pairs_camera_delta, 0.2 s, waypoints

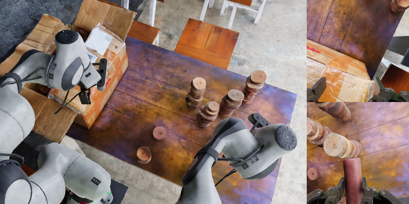R 304 169 1075, -10 23 97, 76 65 -7, 34. L -259 -34 1157, 0 48 88, -1 88 -48, 88. Camera 1269, 0 -47 -88

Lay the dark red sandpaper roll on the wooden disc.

R: position x=-40 y=-40 z=-19 rotation rx=+0.9 ry=-0.2 rz=-0.2 grip=-34 | L: position x=+0 y=+0 z=+0 rotation rx=+0.0 ry=-0.1 rz=-0.1 grip=-1
